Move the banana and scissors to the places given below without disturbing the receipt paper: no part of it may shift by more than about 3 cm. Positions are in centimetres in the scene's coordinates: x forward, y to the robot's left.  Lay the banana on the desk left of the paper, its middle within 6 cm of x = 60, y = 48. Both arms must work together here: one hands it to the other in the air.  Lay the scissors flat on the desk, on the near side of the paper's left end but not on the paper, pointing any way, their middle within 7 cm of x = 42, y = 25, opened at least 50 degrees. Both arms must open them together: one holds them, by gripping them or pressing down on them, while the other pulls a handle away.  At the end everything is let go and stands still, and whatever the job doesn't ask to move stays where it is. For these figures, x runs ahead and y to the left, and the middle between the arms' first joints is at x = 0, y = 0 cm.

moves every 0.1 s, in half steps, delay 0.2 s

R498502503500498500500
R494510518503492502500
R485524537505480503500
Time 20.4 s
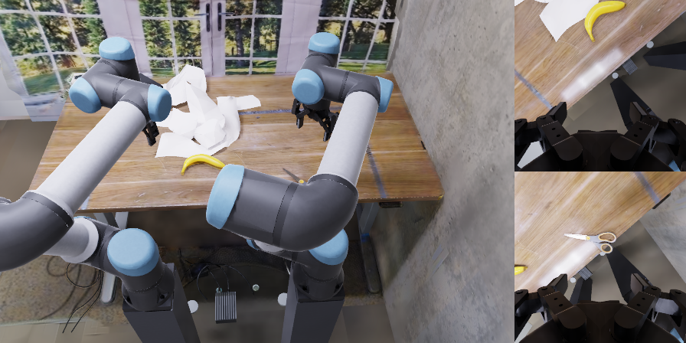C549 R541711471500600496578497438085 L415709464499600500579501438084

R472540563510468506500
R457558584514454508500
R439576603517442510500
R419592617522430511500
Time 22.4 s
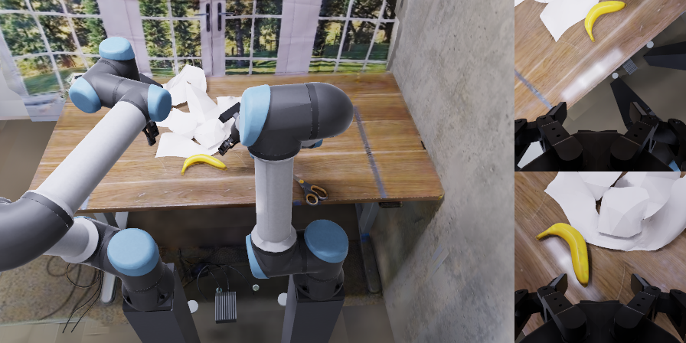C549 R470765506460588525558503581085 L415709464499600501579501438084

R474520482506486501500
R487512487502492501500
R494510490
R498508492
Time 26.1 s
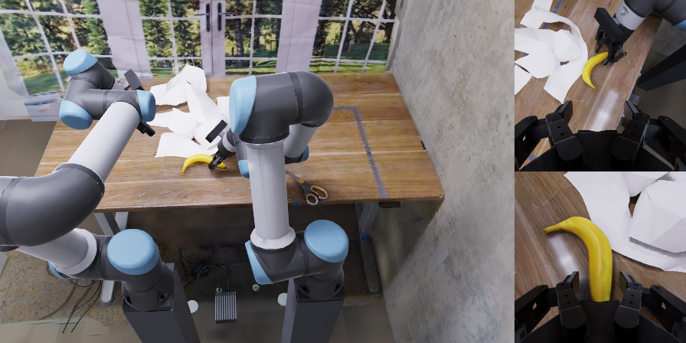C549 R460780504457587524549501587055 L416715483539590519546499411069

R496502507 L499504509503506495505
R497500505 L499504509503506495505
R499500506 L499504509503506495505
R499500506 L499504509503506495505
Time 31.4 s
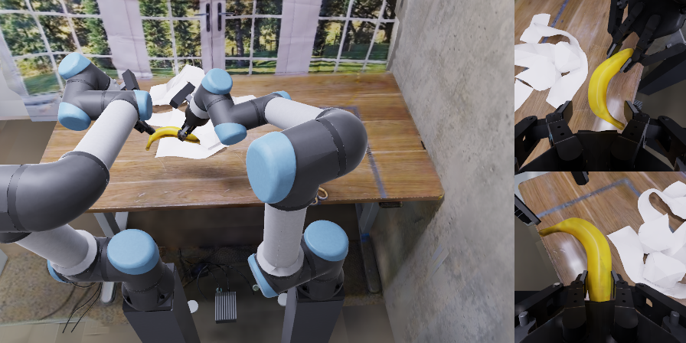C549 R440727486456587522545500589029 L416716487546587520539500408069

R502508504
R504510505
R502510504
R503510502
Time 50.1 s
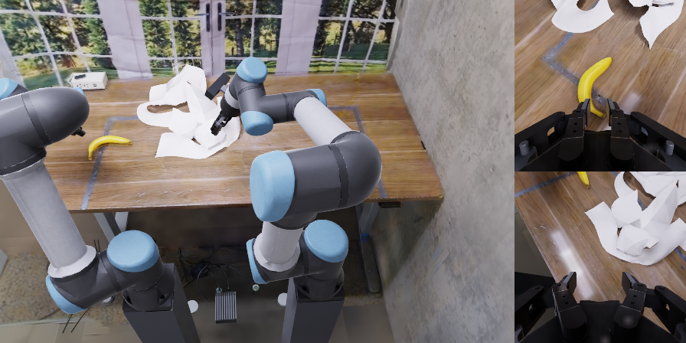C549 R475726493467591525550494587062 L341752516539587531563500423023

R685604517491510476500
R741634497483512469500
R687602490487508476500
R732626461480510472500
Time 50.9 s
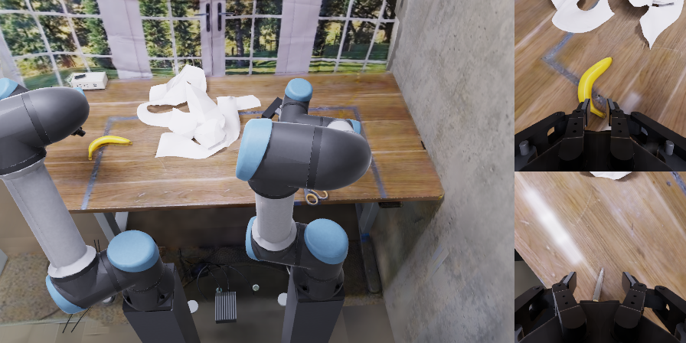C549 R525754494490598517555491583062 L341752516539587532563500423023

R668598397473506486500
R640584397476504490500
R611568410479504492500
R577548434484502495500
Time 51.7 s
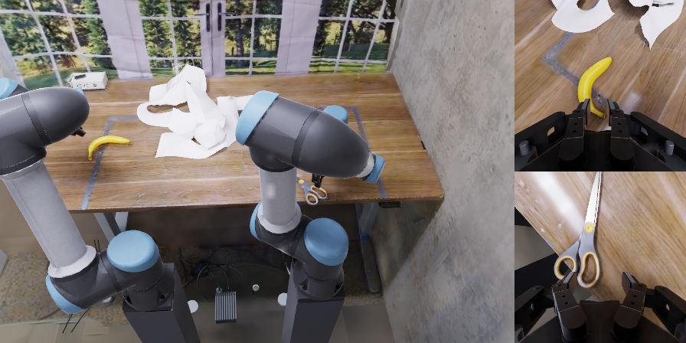C549 R556772475500600501558500581062 L341752516539587531563500423023

R502502497
hold
hold
hold
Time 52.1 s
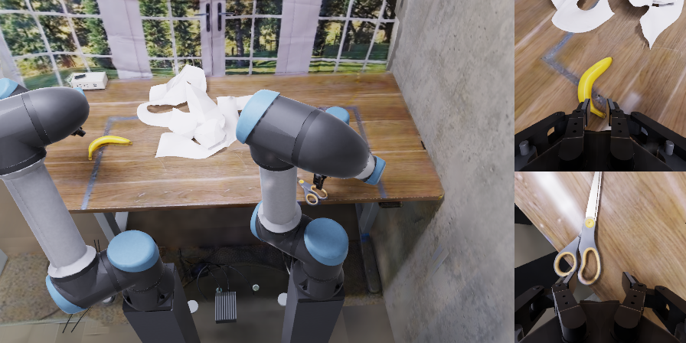C549 R557772475500600500558500581062 L341752516539587531563500423023

hold
R497508501500500500480
R496514502500498500480
R496516502500498500480
R495518504
R495520504500498500472
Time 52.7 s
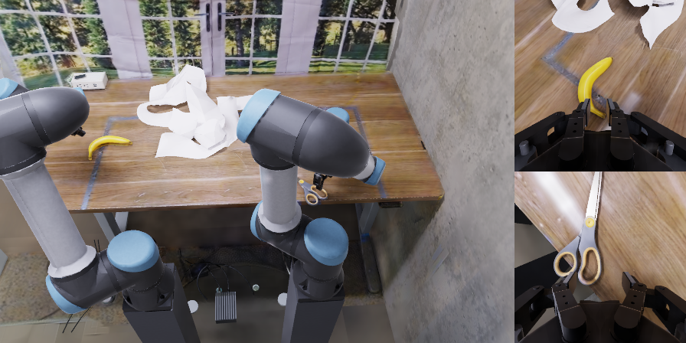C549 R557773475500600500558500581053 L341752516539587531563500423023

R495520504500498500482
R495516504500498500482
R496516502500498500479
R496516502500500500488
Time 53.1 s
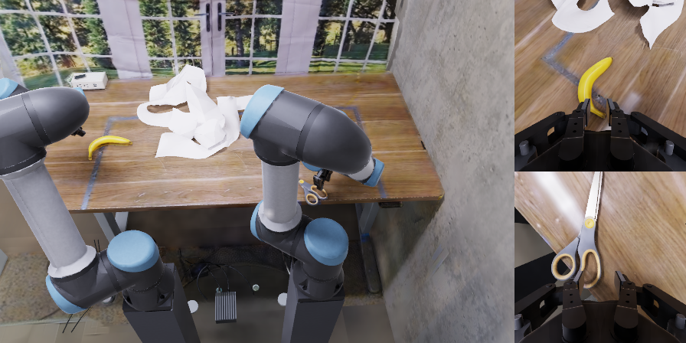C549 R557775475500600500557500582033 L341752516539587531563500423023

R496516502
R497516501
R497512501
R497510501
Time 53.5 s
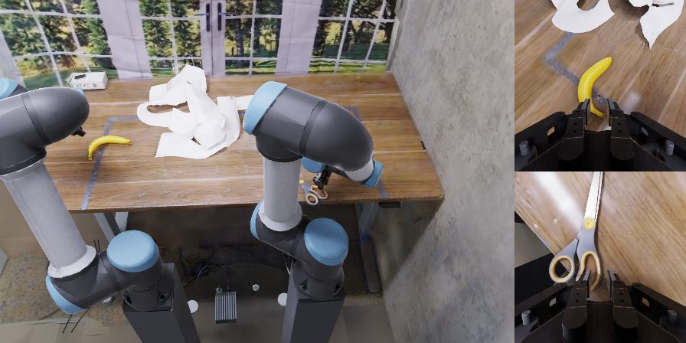C549 R556777475500600500557500582021 L341752516539587531563500423023

R497510501
R497510501
R497510501
R497510501
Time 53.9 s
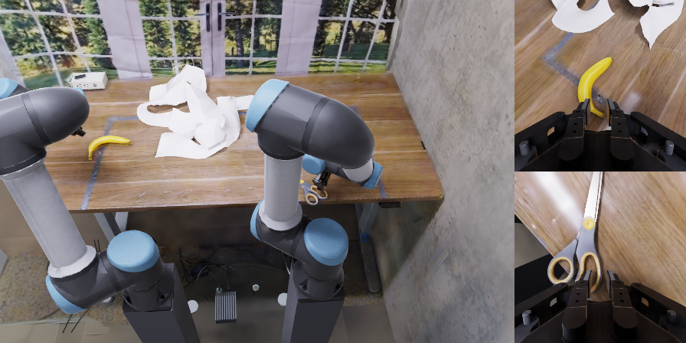C549 R556779475500600500557500582021 L341752516539587531563500423023

R499508502
R499506502
R500506500
R500506500
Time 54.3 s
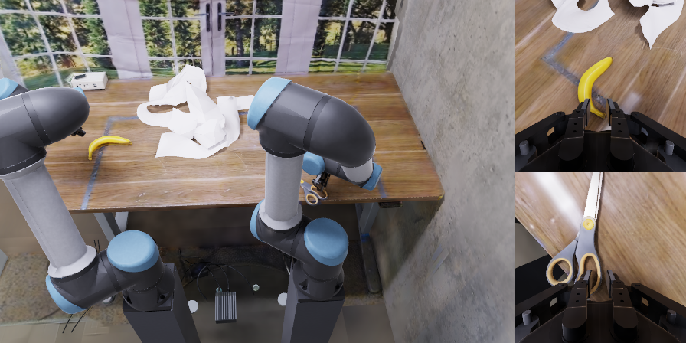C549 R556780475500600500557500582021 L341752516539587531563500423023

R498508499
R500508500
R500508500
R499508502
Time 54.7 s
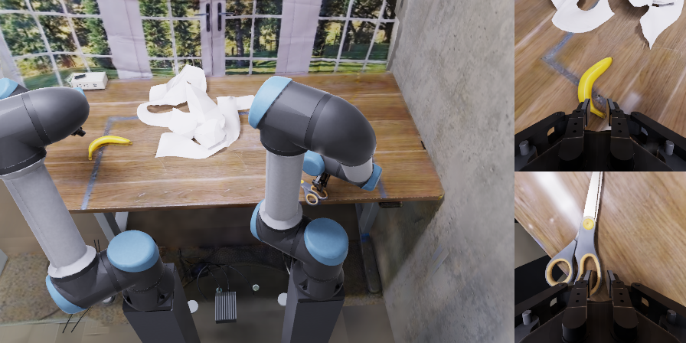C549 R556781475500600500557500582021 L341752516539587531563500423023

R499508502
R499506502
R500504500
hold
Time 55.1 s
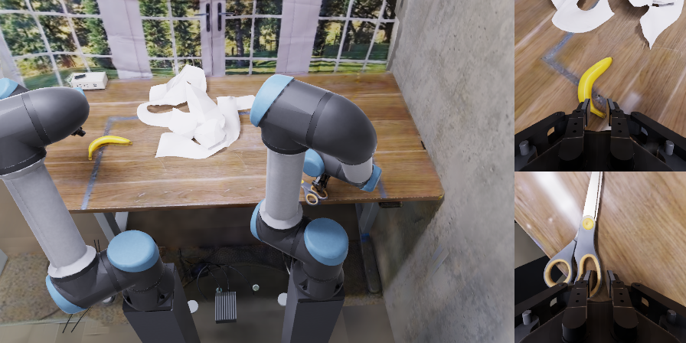C549 R556782475500600500557500582021 L341752516539587531563500423023

hold
hold
hold
R499500502500500500479
R500500500500500500479
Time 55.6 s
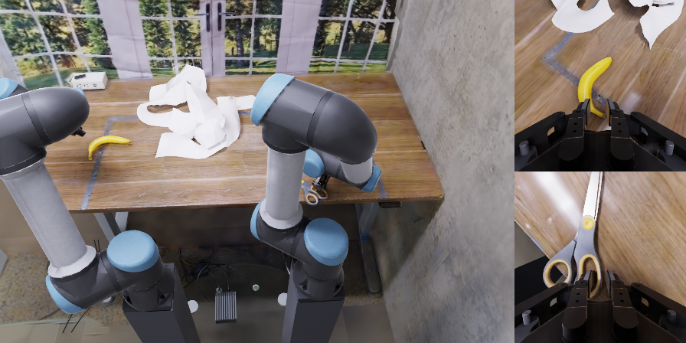C549 R556782475500600500557500582021 L341752516539587531563500423023

R500500500500500500479
hold
R500500500500500500488
R500496500500500500491
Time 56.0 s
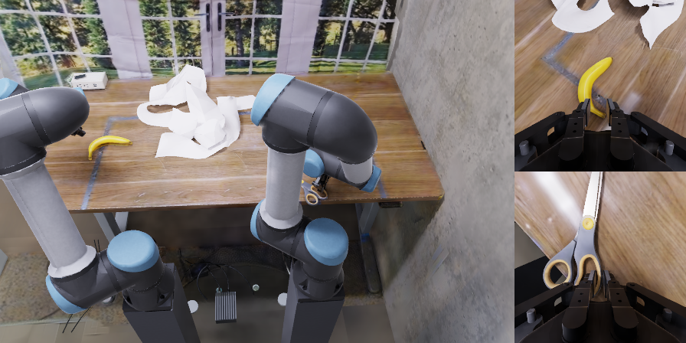C549 R556782475500600500557500582009 L341752516539587531563500423023

R500496500500500500491
R500496500500500500491
hold
hold
hold
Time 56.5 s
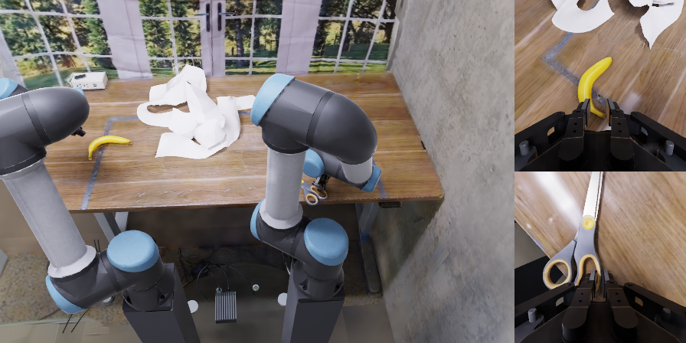C549 R556782475500600499557500582009 L341752516539587531563500423023

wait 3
R498474503
R496450502
R464422506
R432402509
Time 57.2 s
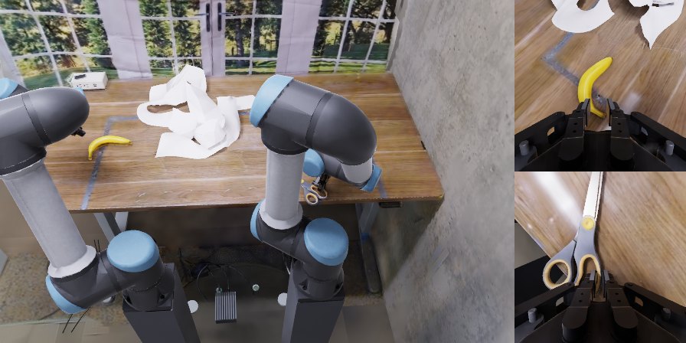C549 R556780475500600500557500582009 L341752516539587531563500423023

R398390511
R371384514
R356382515
R384410510
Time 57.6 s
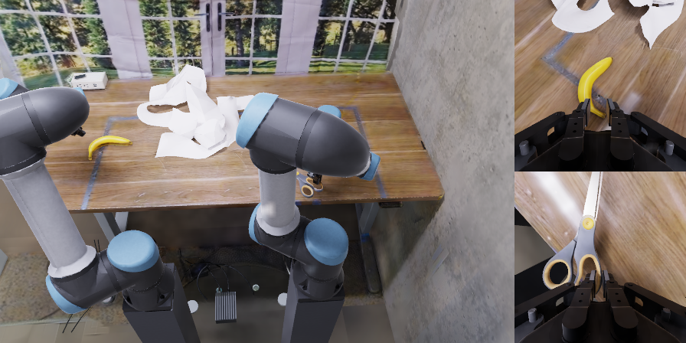C549 R548768477500600500557500582009 L341752516539587531563500423023

R382410511
R376408513
R364398514
R353390517
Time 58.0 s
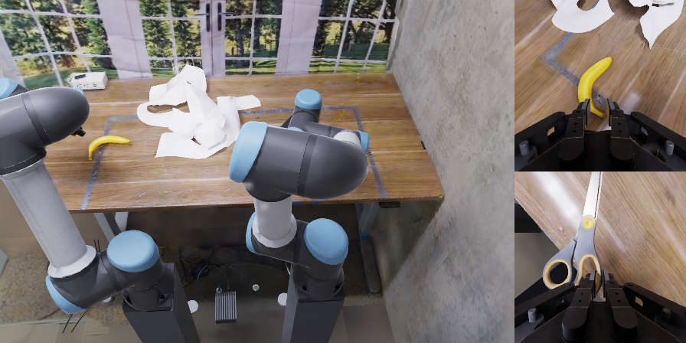C549 R532756478500600500557500582009 L341752516539587531563500423023

R383414512
R381412513
R414438507
R440458506
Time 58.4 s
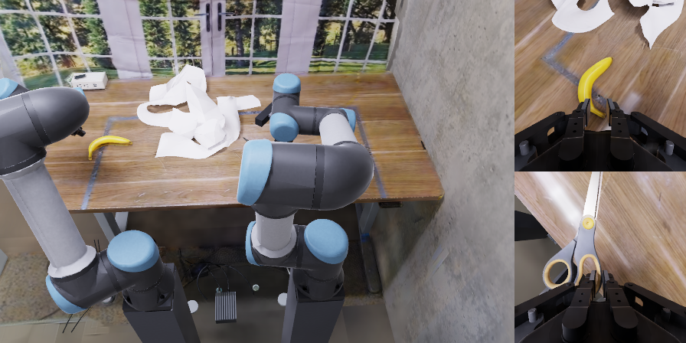C549 R517744480500600500557500582009 L341752516539587531563500423023

R466478503
R483490501
R490498501
R496502500
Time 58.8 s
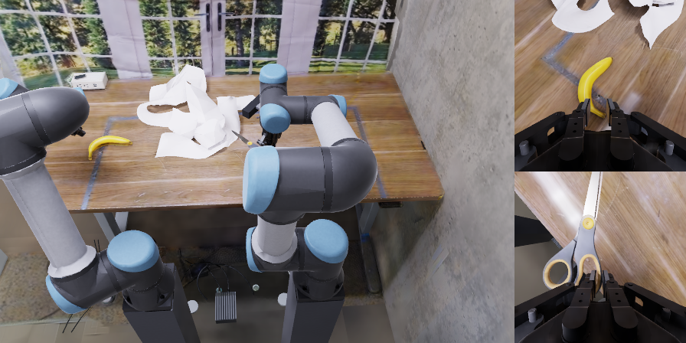C549 R510739481500600500557500582009 L341752516539587531563500423023

hold
hold
hold
hold
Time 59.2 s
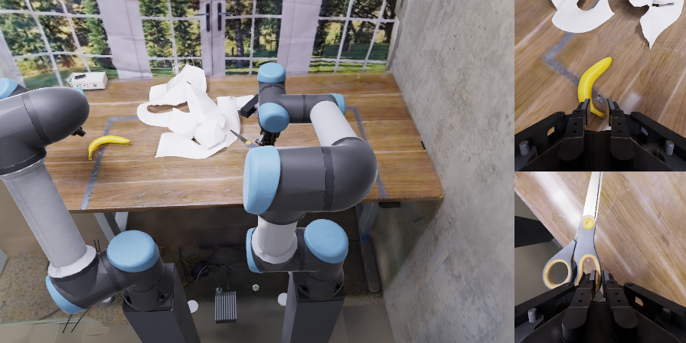C549 R509739481500600500557500582009 L341752516539587531563500423023

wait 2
R495502504
R478506510502502501491
R453514521500506500491
R418522533502510501491
R380534541500516500491
R342548543500520500491
R308564537500522500491
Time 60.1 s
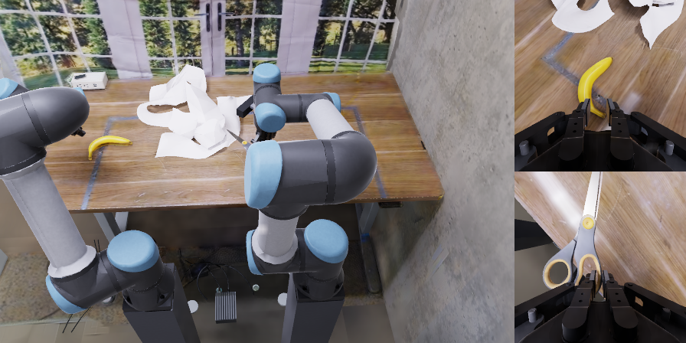C549 R503741484500600500560500580009 L341752516539587531563500423023

R279580527500526500491
R257594509502526501491
R306576501502520501491
R300586484502520501491
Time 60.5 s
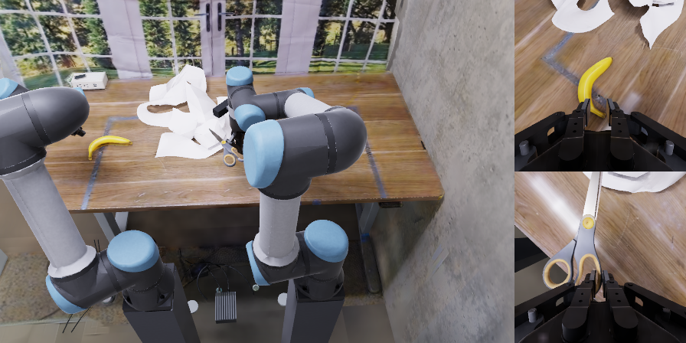C549 R480749488500600499567500574009 L341752516539587531563500423023

R297594466500522500491
R286604449500522500491
R286610433500522500491
R303606425500520500491
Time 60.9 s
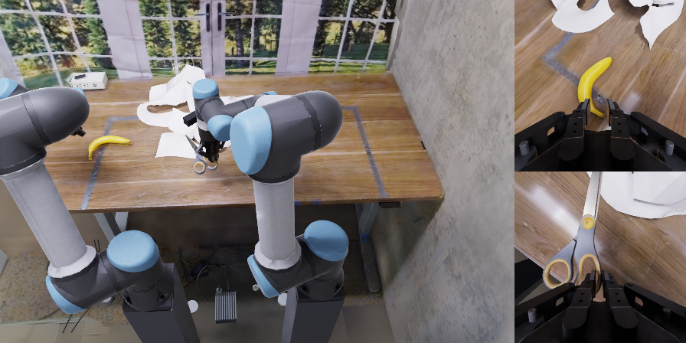C549 R455760486500600500574500568009 L341752516539587531563500423023

R334594427500518500491
R377572441500514500491
R420548459500508500491
R453528474
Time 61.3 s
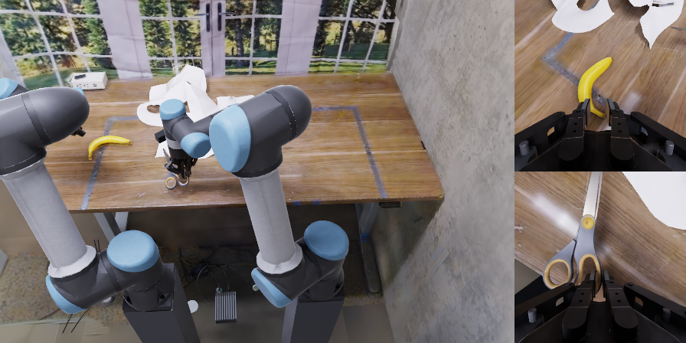C549 R433772478500600499579500561009 L341752516539587531563500423023

R475514487
R487506495
R492502498
R496500500
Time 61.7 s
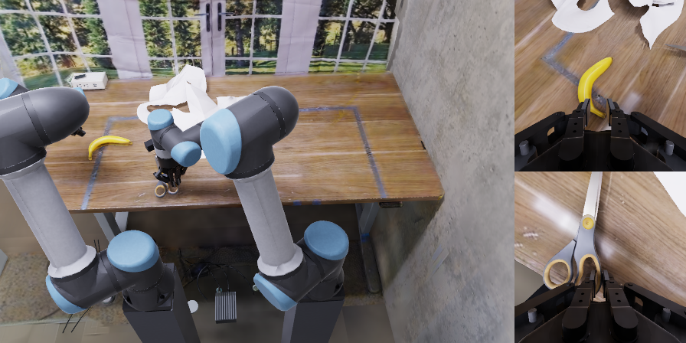C549 R428776475501600499580500560009 L341752516539587531563500423023

hold
hold
hold
hold
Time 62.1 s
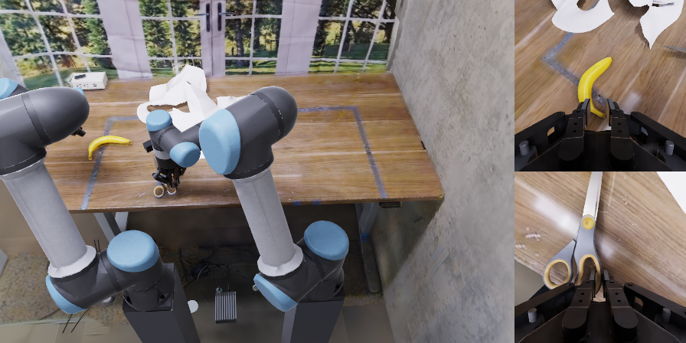C549 R427776474500600500580500560009 L341752516539587531563500423023

L509504496500502500500
L537514485502506497500
L579526465504512493500
L625540442508520491500
L670550413511526486500
L708558381513532482500
L670546398509526485500
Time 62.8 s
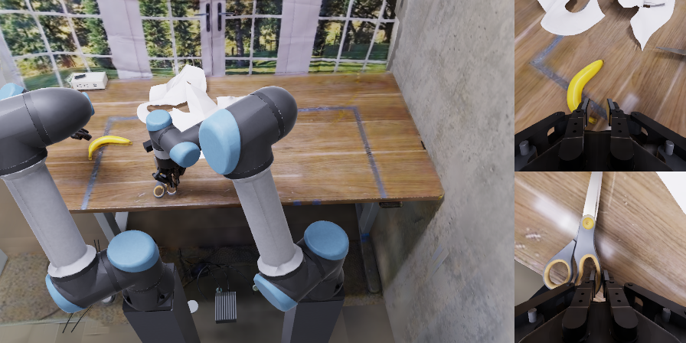C549 R427776475500600500580500560009 L351756511543585531559499419023

L683548376510528483500
L691546355511528481500
L703546330512532479500
L660534360510524483500
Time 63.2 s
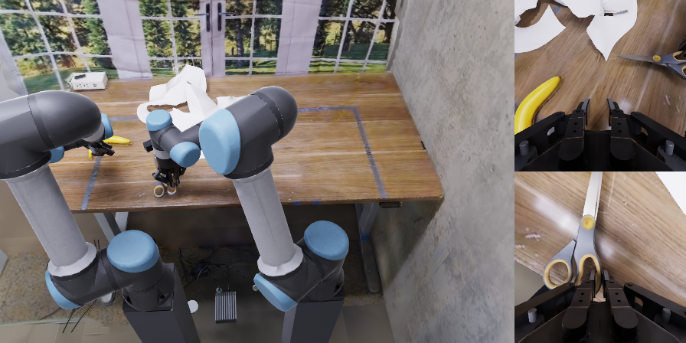C549 R427776475500600500580500560009 L374762498553580528549499413023

L655530353510524483500
L640526355509524485500
L627522361508522486500
L602516384507518488500
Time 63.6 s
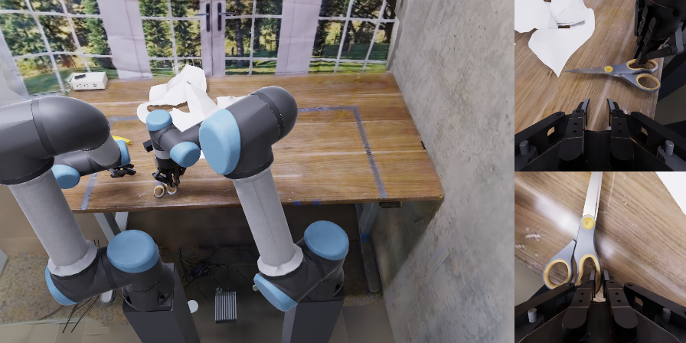C549 R427776475500600499580500560009 L394767479561575525539499408023

L569510420505512491500
L540504452503506495500
L520500475
L510500487
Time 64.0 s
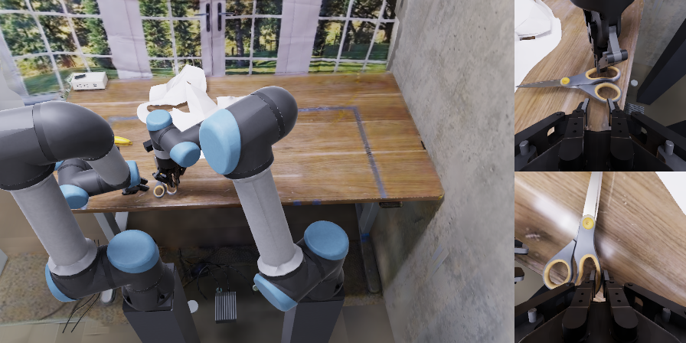C549 R427776475500600500580500560009 L406769466566571523533500405023

L506498494
L504498498
hold
hold
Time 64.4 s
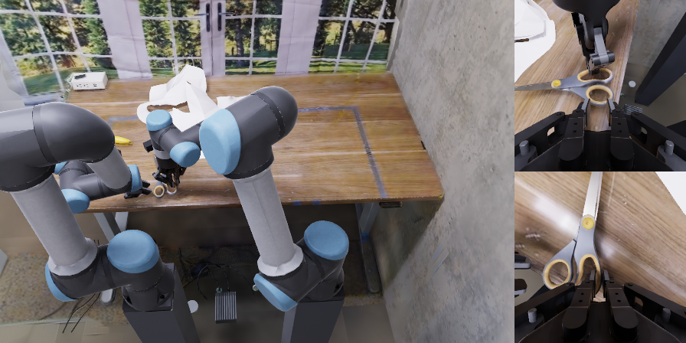C549 R427776475500600500580500560009 L407769465567571523532500405023

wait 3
R500508500 L503508502500500500493
R500516500 L509514505500502500493
R500524500 L515520506500502500486
R500532500 L518526508500502500487
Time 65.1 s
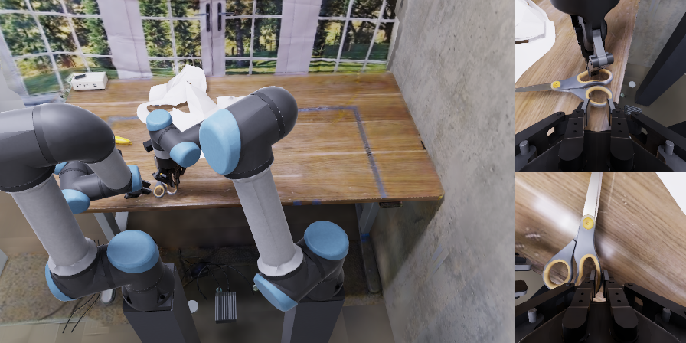C549 R427776475500600500580500560009 L407769465567571523532500405023

R500536500 L521528508500500500487
R500540500 L521530508498500499487
R501532498 L521530508498500499491
R501526498 L519530507498500499491
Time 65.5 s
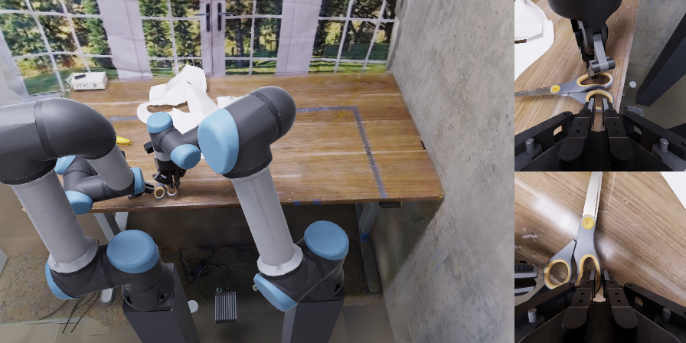C549 R427779475500600500580500560009 L409771466567571523532501405010

R501518498 L520530505
R501512498 L519530504
R500510500 L517532503
R500508500 L517532503
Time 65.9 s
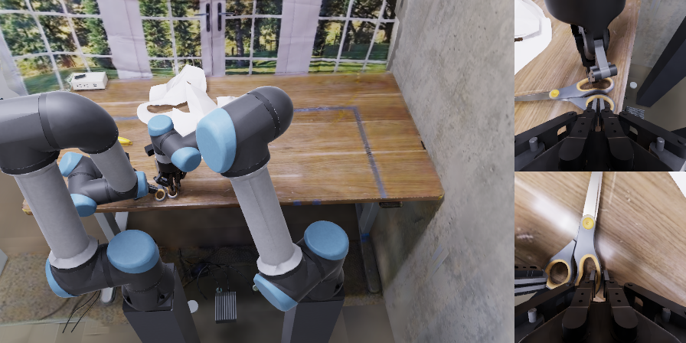C549 R427781475500600500580500560009 L412775467567570523532500405001

R500508500 L516532505
R500506500 L516532505
L506524501499504502499
L497518501499508502499
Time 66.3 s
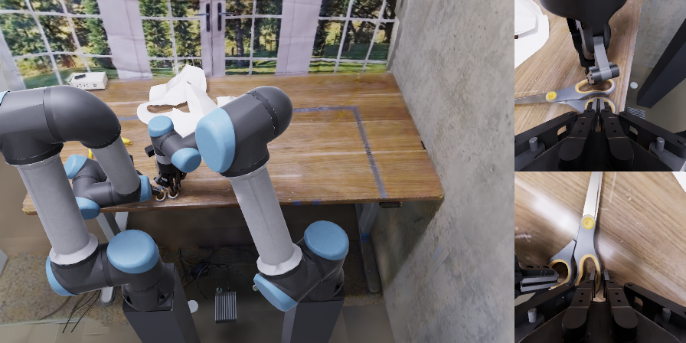C549 R427782475500600500580500560009 L414778468567570523532500405001

L484512500499514502499
L474508501499520502499
L465506505500524500499
L459502506500528500499
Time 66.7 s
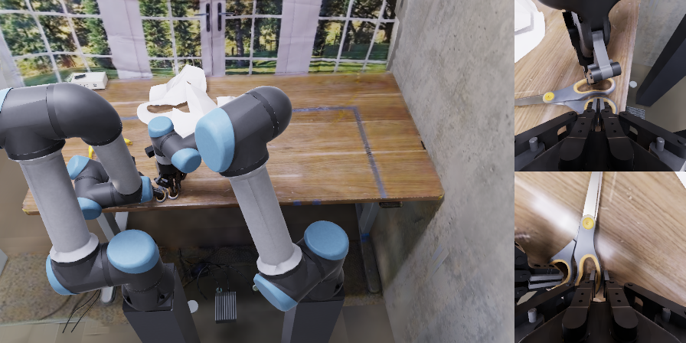C549 R427782474501600499580500560009 L413780468568571520528500404001

L457502509500530500499
L456500511500532500499
L457500514500532500499
L458498517500532500499
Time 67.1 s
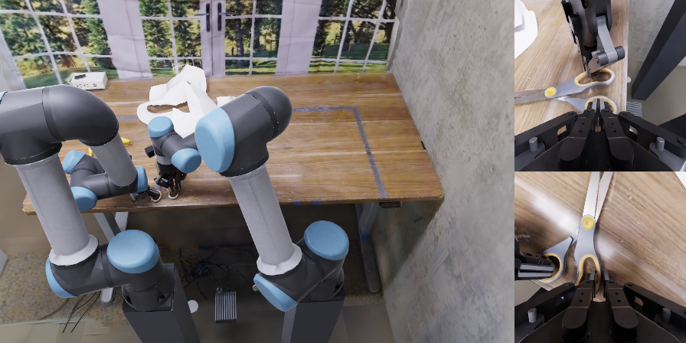C549 R427782474501600499580500560009 L409781469570571512516500401001

L466498515500524500499
L469500514500522500499
L471500513500520500499
L473502514500520500499
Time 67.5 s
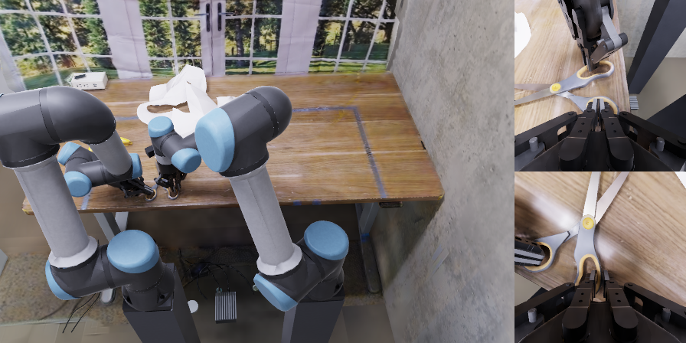C549 R427782474501600499580500560009 L405780471571571503504500400001

L475502515500520500499
L476504516500518500499
L477504515500518500499
L480504514499516502499
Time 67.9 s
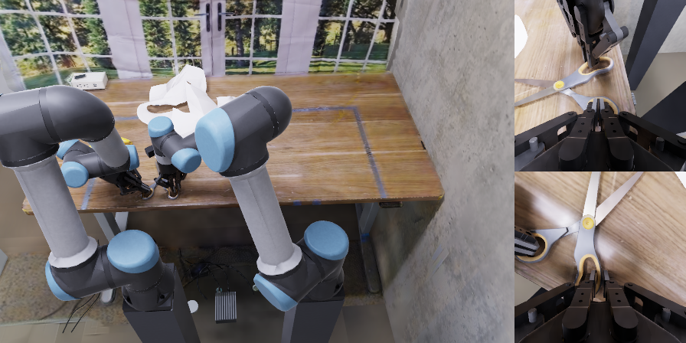C549 R427782475500600499580500560009 L402780472571570497496500400001

L483504509499512502499
L485504510499510502499
L488504509500510500499
L488504509500510500499
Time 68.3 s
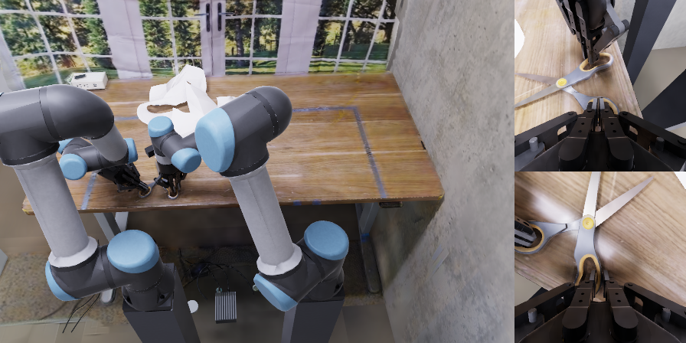C549 R427782475500600499580500560009 L400780474570571493490500400001

L488504509500510500499
L488502509500510500499
L489502507498510499499
L490502508498508499499
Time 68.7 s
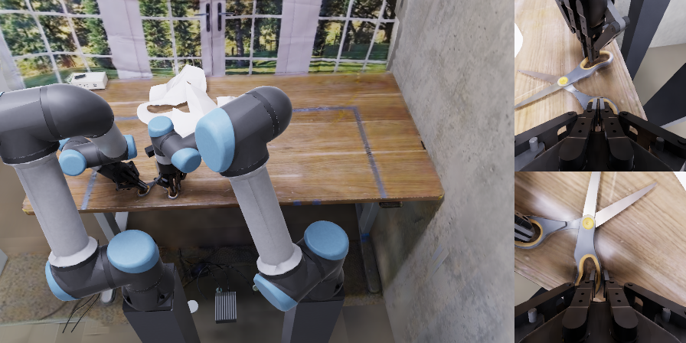C549 R427782475500600500580500560009 L399780475570571491486501401001

L491504507497508501499
L491504507499506502499
L491504507499506502499
L493504508500506500499
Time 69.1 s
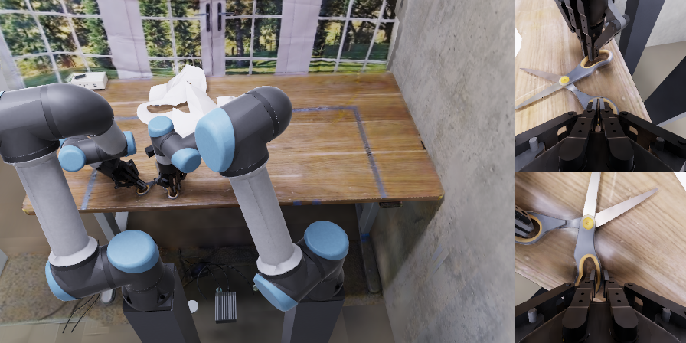C549 R427782475500600500580500560009 L398780476570571488483500401001

L493504508500508500499
L494504506500508500499
L494504506500508500499
L494504506500506500499
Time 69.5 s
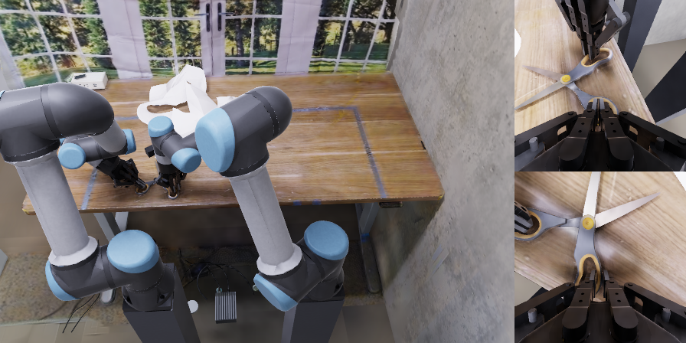C549 R427782475500600500580500560009 L397780477569571487481500402001

L494504506500506500499
L494504506500506500499
L495504504
L496504502
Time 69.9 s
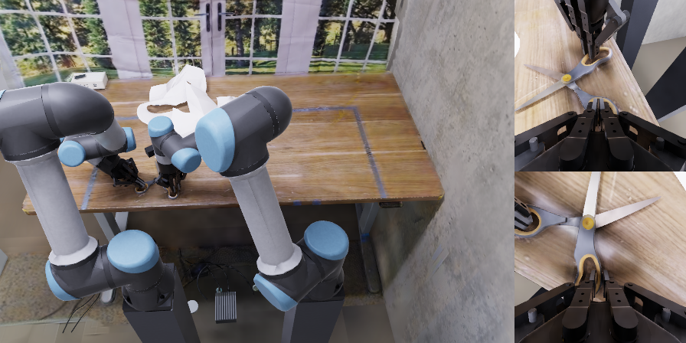C549 R427782475500600500580500560009 L397780478569571485478501402001

L496504502
L497504501
hold
hold
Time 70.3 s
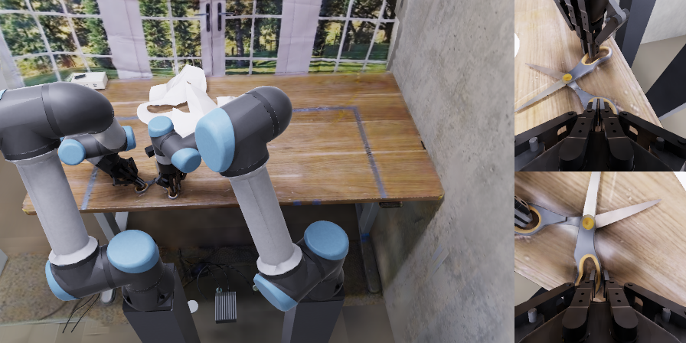C549 R427782475500600500580500560009 L397780478569571484477501403001

hold
hold
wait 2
R500500500500500500514
R500500500500500500512
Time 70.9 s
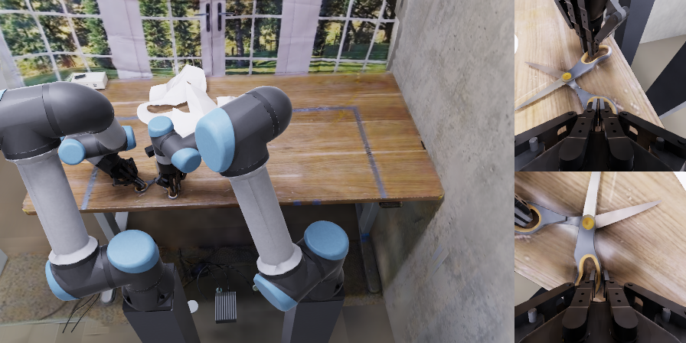C549 R427782475500600500580500560009 L396781478569571484476501403001

R500500500500500500512
R500500500500500500512
R500500500500500500509
hold
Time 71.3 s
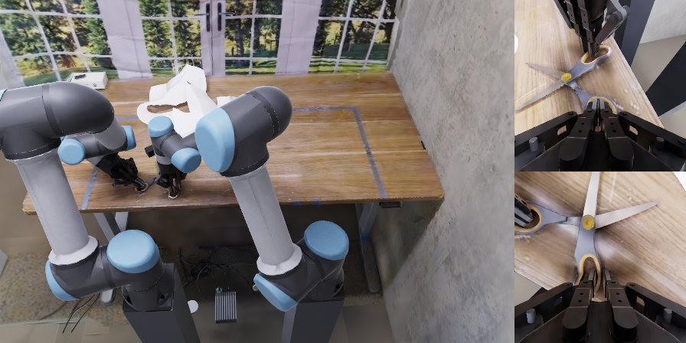C549 R427782475500600500580500560022 L396781478569571484476501403001

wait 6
R500484500 L496478502
R500466500 L491460504
R500448500500500500507 L484440504500500500514
R500432500502500501507 L477428507500500500512
R500424500502500501521 L473426507499500502530
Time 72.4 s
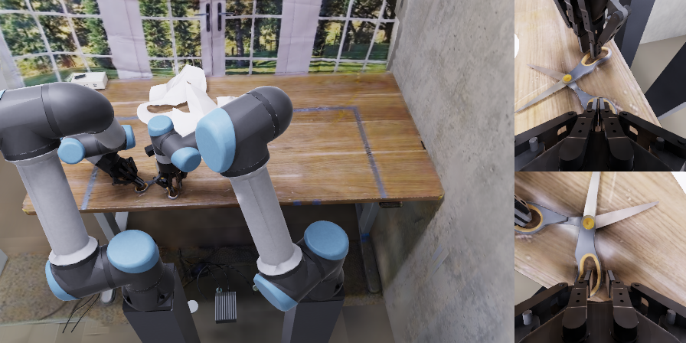C549 R427780475500600499580500560021 L396778478569571484477500403001

R500422500502500501521 L470428508499500502530
R500422500500500500531 L470432508499502502535
R500422500500500500529 L470434508500502500536
R500422500500500500535 L470434508500502500540
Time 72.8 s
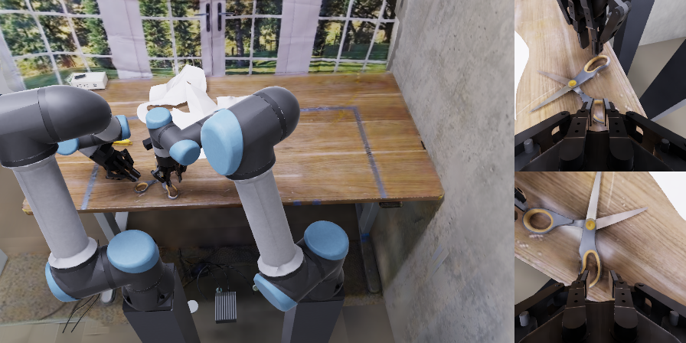C549 R427771475500600500580500560036 L393769479569571484477500403027

R500422500500500500529 L470434508500500500535
R500422500500500500535 L470436508500500500539
R500422500500500500529 L470436508500500500535
R500440500500500500520 L475450506502500501521
